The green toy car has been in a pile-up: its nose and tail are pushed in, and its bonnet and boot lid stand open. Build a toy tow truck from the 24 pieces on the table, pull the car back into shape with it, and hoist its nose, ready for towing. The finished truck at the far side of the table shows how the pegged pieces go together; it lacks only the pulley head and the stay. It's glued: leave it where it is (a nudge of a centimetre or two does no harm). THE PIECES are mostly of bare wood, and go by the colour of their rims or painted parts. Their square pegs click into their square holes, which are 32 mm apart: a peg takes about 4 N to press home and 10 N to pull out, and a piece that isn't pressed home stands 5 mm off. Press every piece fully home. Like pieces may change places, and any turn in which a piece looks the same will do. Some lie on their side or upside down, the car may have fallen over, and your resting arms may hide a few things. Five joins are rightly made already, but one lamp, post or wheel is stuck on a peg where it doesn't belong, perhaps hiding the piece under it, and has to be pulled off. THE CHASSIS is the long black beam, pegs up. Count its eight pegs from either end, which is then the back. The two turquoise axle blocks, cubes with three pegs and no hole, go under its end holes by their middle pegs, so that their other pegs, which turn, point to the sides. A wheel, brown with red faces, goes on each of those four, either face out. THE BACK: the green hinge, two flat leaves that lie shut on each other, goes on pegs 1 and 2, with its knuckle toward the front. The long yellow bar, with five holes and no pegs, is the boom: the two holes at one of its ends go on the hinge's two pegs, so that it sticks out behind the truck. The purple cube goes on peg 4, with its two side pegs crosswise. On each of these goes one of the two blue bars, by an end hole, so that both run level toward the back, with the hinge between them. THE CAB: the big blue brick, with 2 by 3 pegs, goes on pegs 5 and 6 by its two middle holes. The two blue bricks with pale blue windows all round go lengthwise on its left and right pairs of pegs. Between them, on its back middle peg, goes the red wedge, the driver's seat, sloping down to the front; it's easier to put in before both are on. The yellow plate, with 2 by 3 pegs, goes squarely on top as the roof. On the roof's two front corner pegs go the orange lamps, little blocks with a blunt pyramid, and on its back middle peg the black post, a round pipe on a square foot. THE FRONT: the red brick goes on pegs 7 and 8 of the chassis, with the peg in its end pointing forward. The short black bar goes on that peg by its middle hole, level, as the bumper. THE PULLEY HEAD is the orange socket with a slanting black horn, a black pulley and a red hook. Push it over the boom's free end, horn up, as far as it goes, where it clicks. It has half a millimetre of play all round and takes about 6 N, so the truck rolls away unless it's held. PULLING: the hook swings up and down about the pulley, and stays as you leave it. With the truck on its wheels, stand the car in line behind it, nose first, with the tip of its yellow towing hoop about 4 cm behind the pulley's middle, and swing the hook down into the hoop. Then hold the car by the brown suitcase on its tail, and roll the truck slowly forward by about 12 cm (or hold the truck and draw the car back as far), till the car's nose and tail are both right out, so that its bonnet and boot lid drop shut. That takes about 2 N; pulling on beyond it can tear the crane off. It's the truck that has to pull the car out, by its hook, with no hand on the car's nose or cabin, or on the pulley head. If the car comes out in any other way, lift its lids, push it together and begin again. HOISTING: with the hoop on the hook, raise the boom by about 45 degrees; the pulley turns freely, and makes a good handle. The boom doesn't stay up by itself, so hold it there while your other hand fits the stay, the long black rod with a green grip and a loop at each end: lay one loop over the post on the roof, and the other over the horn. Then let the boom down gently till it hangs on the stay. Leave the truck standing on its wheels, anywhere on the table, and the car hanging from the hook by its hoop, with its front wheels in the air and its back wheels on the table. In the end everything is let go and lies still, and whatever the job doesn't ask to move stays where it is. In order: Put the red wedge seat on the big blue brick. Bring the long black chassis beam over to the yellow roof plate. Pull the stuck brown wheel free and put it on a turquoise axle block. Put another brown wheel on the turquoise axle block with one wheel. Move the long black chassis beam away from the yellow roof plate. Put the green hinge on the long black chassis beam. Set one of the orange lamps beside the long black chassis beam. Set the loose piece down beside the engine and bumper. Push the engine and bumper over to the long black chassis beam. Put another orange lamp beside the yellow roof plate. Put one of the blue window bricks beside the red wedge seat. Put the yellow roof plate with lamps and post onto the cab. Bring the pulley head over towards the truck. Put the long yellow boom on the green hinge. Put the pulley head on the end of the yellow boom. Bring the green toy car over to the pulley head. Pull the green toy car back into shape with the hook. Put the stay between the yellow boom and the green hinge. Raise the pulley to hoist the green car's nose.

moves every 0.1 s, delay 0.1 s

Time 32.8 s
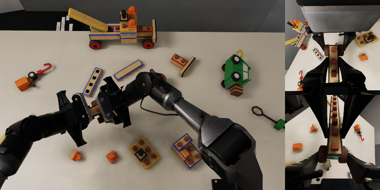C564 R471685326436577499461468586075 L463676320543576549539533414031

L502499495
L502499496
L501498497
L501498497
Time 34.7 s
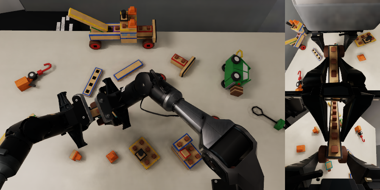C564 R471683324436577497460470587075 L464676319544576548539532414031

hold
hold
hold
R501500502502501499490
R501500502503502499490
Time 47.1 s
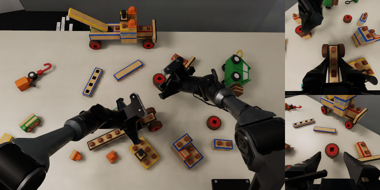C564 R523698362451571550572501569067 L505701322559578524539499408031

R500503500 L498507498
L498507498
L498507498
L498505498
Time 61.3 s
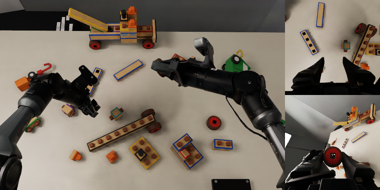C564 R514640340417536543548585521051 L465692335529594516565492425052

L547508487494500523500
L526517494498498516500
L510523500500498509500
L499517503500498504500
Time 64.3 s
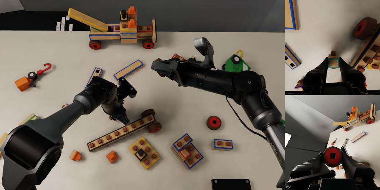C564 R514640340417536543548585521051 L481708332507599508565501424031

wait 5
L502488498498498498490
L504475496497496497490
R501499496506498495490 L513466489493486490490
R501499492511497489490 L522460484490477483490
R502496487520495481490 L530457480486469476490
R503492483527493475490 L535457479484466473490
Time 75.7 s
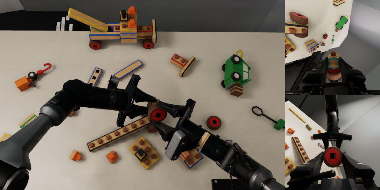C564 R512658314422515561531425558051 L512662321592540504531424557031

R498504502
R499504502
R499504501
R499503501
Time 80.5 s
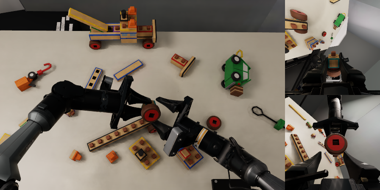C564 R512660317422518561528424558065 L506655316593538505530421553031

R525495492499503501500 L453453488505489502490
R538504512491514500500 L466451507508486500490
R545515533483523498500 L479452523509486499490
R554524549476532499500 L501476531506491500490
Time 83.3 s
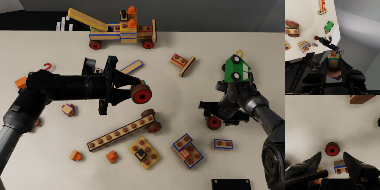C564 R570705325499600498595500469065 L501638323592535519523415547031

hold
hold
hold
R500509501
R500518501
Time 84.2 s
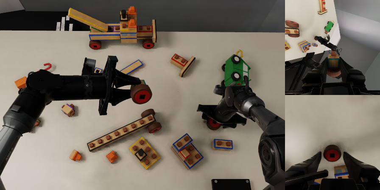C564 R570712325499600498595500468065 L501638323592535519523415547031

R500506501
R500503500
R500501500500500499473
R500501500500500499473
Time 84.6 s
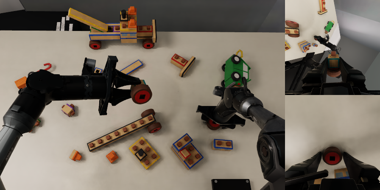C564 R570714325499600498595501468059 L501638323592535519523415547031

R499501500500500499486
R499500500500499499488
R499500499500499499488
R500500499500499500488
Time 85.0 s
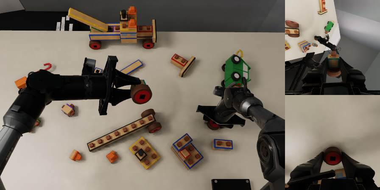C564 R570714325499600498594501467051 L501638323592535519523415547031

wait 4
R500501500 L500505496507502504490
L500510493513505508490
L499517487523510514490
L498521483531514519490
L496523481537517522490
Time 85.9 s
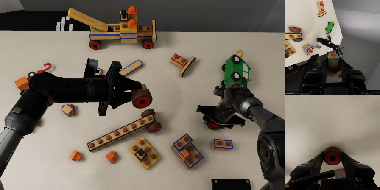C564 R570714325499600498594501467051 L501641321589541518534412533031

L494524482539519523490
R497487499500501501490 L492523483540521523490
R494473499500502501490 L491522484540522523490
R474461494500510509490 L490520486540523522490
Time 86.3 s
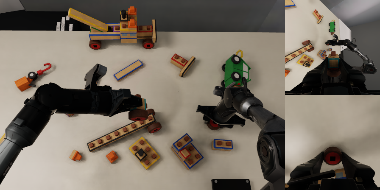C564 R570713325499600498595501467051 L500648315582555518557419486031

R454453491500518516490 L490519487540524522490
R435450489498525524490 L489519489539524522490
R425449486496527529490 L489518490539525522490
R421449483494527532490 L489519491539526522490
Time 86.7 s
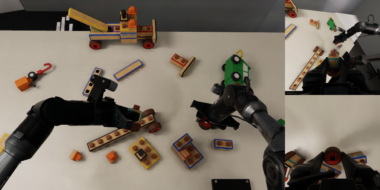C564 R556701321482598499586515451051 L498654310573565522563450441031

R420448480492525533490 L489519492538527522490
R421449475488524534490 L489521493537527521490
R423449472485522536490 L490522494535526520490
R428450472482521536490 L490528495531524517490
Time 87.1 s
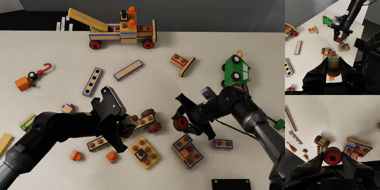C564 R531686315449586501559535428051 L495661306564571528546493411031

R433450473481521535490 L491533495527521515490
R444454478482518531490 L492532496522517513490
R453458483483517528490 L493527497518514510490
R462474492489511519490 L495515499512508506490
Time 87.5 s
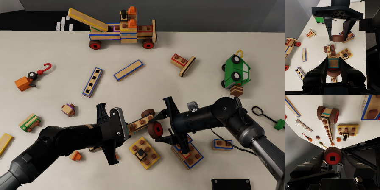C564 R511674306423564499529534411051 L492672304559574532522524405031

R467488498494507512490 L496506500507504503490
R479493501498504506490 L499499500503501500490
R489496502499502504490 L499498500
R496495502 L499499500
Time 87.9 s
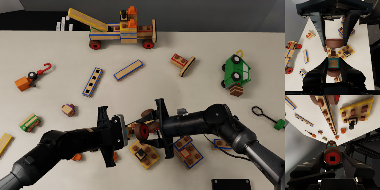C564 R502671304416555502518531407051 L492675304558574534516531406031

R497494502 L499499500
R497494502
R497494502
R497494501
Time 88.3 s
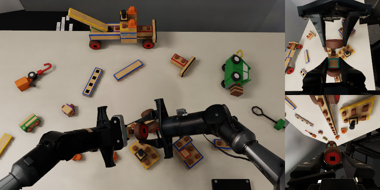C564 R502671304416554503517531406051 L491675304558573535516532407031

R498495501
R498495501
R499496500
R499497500
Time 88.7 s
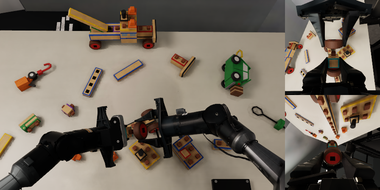C564 R501670304415553503516531406051 L491675304559573535516532407031

hold
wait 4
R499501500
R497502500
R495503501
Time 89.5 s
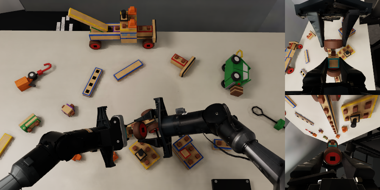C564 R501670305415553502516531406051 L491675304559573535516532407031

R494505501
R493505501500501500490
R493505501
R494505502
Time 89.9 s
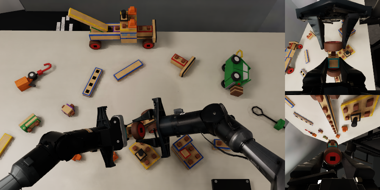C564 R499670305415552502516529406051 L491675304559573535516532407031

R494505501
R496504501
R498503501
R499502501
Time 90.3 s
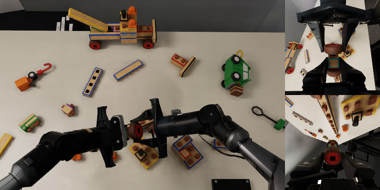C564 R498671304415552502515529406051 L491675304559573535516532407031

R499502501
R499502501
R499502501
R500502501
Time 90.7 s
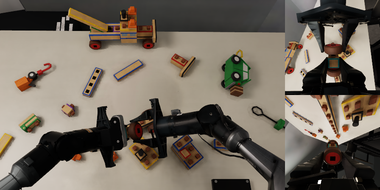C564 R498672305415552502515529406051 L491675304559573535516532407031

hold
hold
hold
hold
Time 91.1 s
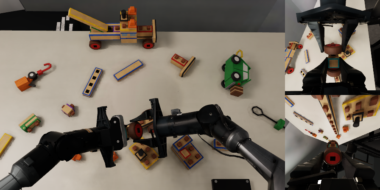C564 R497672305415552503515530406051 L491675304558573535516532407031

hold
hold
hold
R500501499
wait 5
R501501499
hold
hold
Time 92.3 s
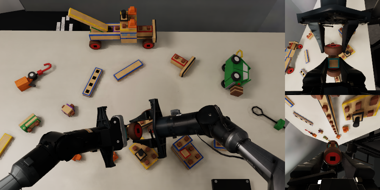C564 R497672305415552503515530406051 L491675304559573535516532407031

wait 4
R500500500
R500500501
R497504498499499499490 L503494501501500498490
R494509495498499499490 L506488501503500496490
R491513494497498498490 L508484502504500495490
R491515494497498498490 L509480504504500495490
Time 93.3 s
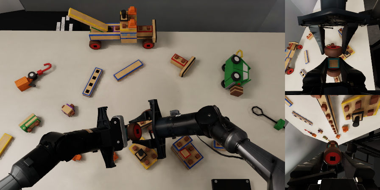C564 R497672304415552503515530406051 L492675303559573535516532407031

R492514495498498498490 L509481504504500495490
R495512496499498498490 L508481505504500495490
R496511495498499497490 L509481505505500495490
R496511495498499497490 L509481505505500495490
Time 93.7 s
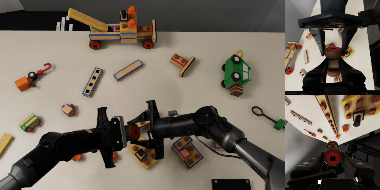C564 R495673304415552502516530406051 L492675303559573534516531406031

R498507499499500498490 L506488504503500497490
R500502502500501499490 L502496503502500499490
R501500503 L500498502501499500490
R501499504 L499501502
R501499504 L500500502
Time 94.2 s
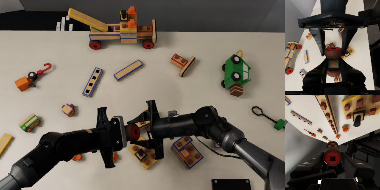C564 R495673304415552502516530406051 L491675303559573534516531406031

R500499503 L500500502
R500500503 L500500502
R500499503 L499500502
R500499503 L499500502
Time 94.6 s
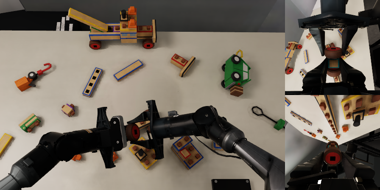C564 R495673304415552502515529406051 L491675303559573534516531406031

R500499503 L500500502
R500500503
hold
hold
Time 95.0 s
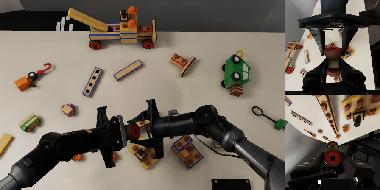C564 R495673305415553502516530406051 L491675304559573535517532407031

hold
hold
R500500500500500500515 L490491495500500499490
R500499500500500500515 L480482490500499498490
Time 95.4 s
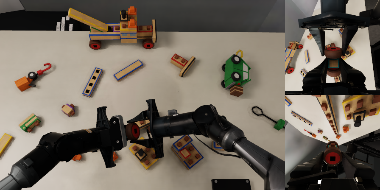C564 R495673305415553502516530406053 L491675304559572536517532407031

R501500501500500500510 L464471482499496498490
L452467475498493498490
R510492500502499500500 L441462482498484497490
R520486500504497499500 L435458492499476495490
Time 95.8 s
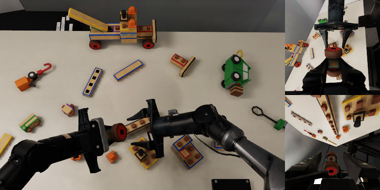C564 R496673305415553502516529406064 L480663299560568541523535409031

R516488499513488497500 L433452504501469492490
R506492498522479496500 L434449510504465490490
R496499498530471495500 L439454514504464490490
R492504500533468494500 L443460517504464489490
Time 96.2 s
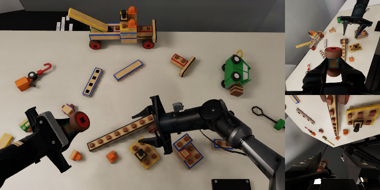C564 R500671306417556500529543414064 L457647301546561565557537426031

R490509500534466494500 L466484526500474491490
R488510499534465495500 L489505533497484493490
R487511498534464496500 L505515534496492496490
R486511498533464496500 L509518531497496498490
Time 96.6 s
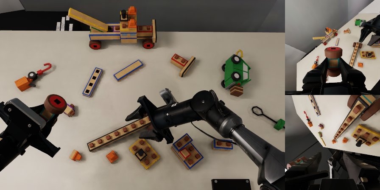C564 R497673308422563493557565450064 L447641309532555577577533445031

R485511499533463497500 L506513519498497499490
R485512499533463497500 L502508510
R484513499532462498500 L498504505
R484514498531462498500 L497503504
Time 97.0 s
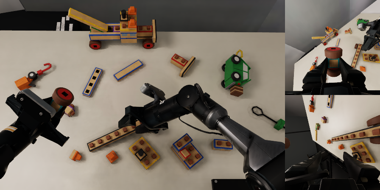C564 R492678310429569488570572502064 L450644314531556577578531446031

R484515498531461499500 L498504504
R484515498531460500500 L498504503
R484515498530460500482 L498503503
R484515498529460500482 L499502502
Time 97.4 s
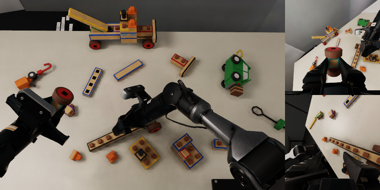C564 R487683310436575484558562553060 L449644315531556577578531446031

R484515498529460500490
R484516497528459501500
R484517497528458501500
R484517497527458501500
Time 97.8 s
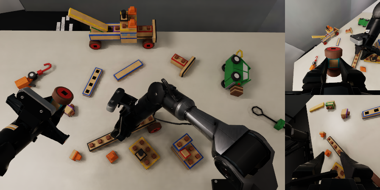C564 R481689311443580482526539588047 L449645315530557577579530446031

R484517497525460501500
R485517496524461501500
R486517495520466501500
R487518495517470501500
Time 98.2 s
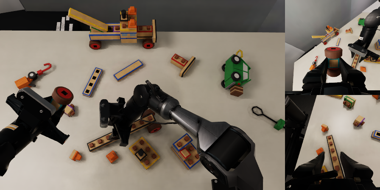C564 R477696310451585481485513598047 L449645315530557577579530447031

R487520494511480501500
R487523494506489501500
R490515495503495501500
R493506498502498501500
